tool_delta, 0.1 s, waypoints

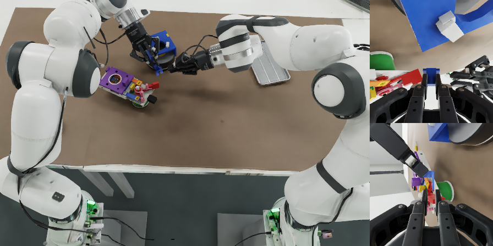R -34 911 686, -92 40 -2, 39 92 7, 15. L -101 915 710, 50 61 -61, 86 -39 32, 16. Camera 1031, 2 90 44, 100 -2 0

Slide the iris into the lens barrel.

R496496503495500495515 L500500500500499501486
